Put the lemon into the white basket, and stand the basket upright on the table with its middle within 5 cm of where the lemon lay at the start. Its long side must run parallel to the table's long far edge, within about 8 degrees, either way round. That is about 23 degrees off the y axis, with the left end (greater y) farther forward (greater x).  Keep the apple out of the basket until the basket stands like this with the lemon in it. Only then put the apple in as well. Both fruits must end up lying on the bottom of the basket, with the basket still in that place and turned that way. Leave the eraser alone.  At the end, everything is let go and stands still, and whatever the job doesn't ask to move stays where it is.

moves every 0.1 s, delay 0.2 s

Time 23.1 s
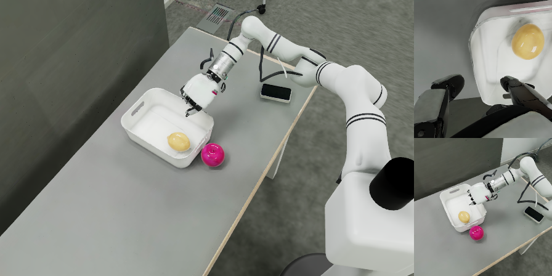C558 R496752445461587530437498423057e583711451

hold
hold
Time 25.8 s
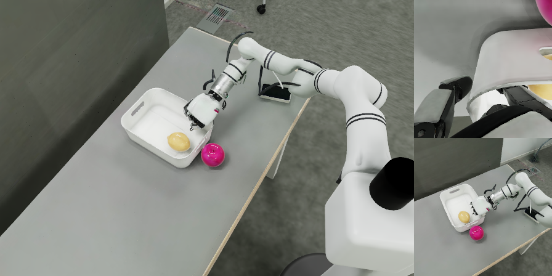C558 R496775445460587530438498421026e581718446

hold
hold
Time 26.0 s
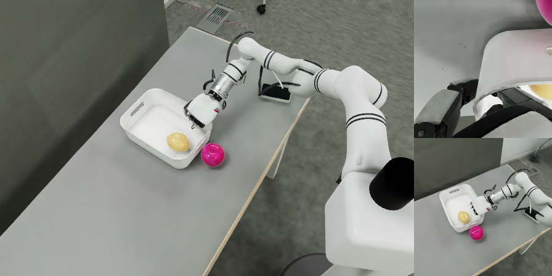C558 R496775445460587530438498421003e581718446

hold
R500488500
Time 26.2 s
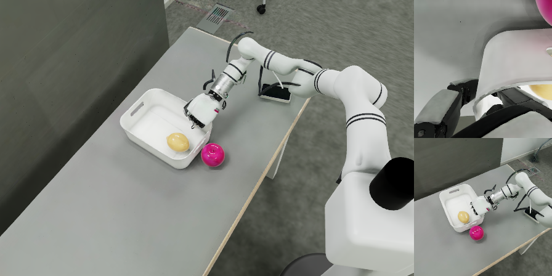C558 R496775445460587530438498421003e582718446

R500477500
R498470502
R497469501
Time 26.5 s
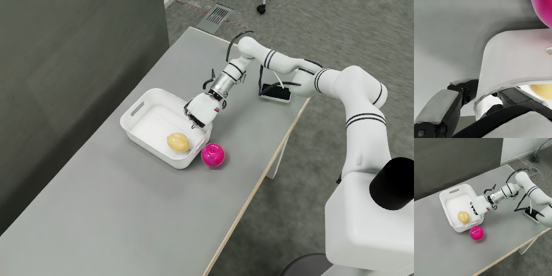C558 R497773445461587530438499422003e582717446

R497478501
R497488501
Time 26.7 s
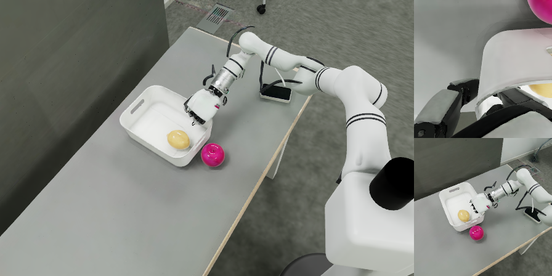C558 R497769445461587530438499422003e583716447

R498496501
R499496501
